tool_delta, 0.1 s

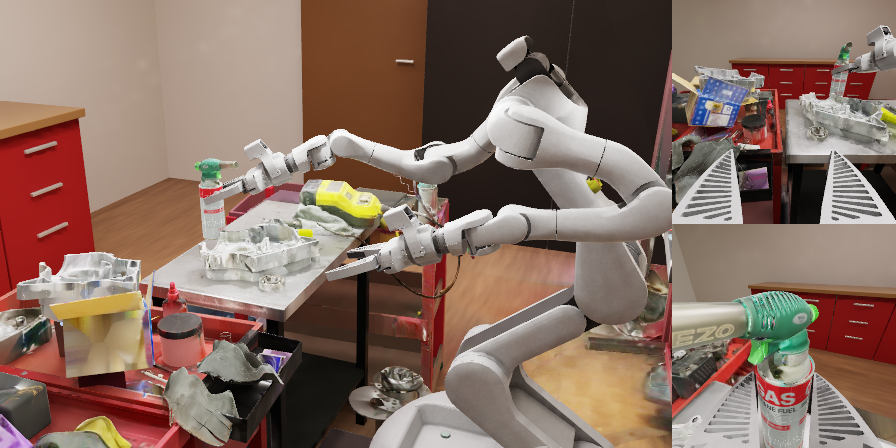R -354 624 1943, -92 39 3, 3 1 100, 72. L 12 650 1507, -86 37 35, 37 -1 93, 119. Camera 797, 0 34 94, 100 0 0

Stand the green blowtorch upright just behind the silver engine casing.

R513471511513502494459
